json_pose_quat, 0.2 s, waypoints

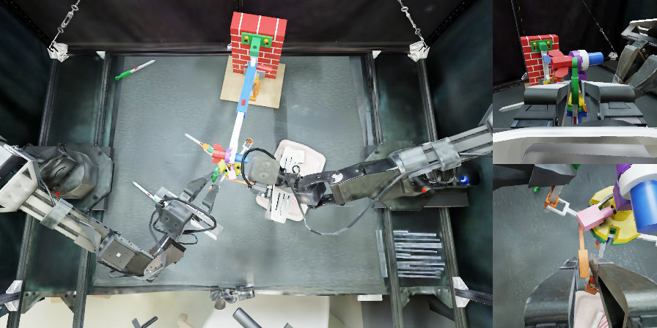R -52 -28 215, 17 70 -69, 97 -24 0, 8. L -45 50 251, 83 -55 -11, -55 -83 1, 7. Camera -165 -10 877, 23 -1 -97, -1 -100 1
{"right": {"position": [-0.052, -0.028, 0.215], "rotation": [0.244, -0.724, -0.566, -0.309], "gripper": 0.008}, "left": {"position": [-0.045, 0.050, 0.251], "rotation": [0.197, 0.713, -0.212, 0.638], "gripper": 0.007}}

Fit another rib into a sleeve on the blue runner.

{"right": {"rotation": [0.243, -0.725, -0.566, -0.308], "gripper": 0.000}, "left": {"position": [-0.047, 0.052, 0.243], "rotation": [0.196, 0.713, -0.214, 0.638], "gripper": 0.000}}
